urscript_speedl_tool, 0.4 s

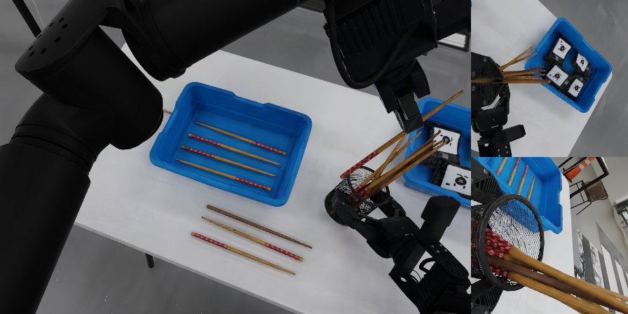R 240 741 309, -35 41 84, 91 36 20, 86. L 261 493 316, 50 87 2, 20 -9 -98, 6. Camera 835, 0 89 46, 100 0 0

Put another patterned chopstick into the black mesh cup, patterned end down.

speedl(in_tool([0.000, 0.000, 0.000, 0.00, 0.00, 0.00]), a=5) # right
rq_move(148) # right
speedl(in_tool([0.093, -0.036, 0.166, 0.01, 0.19, -0.16]), a=5) # left
rq_move(255) # left
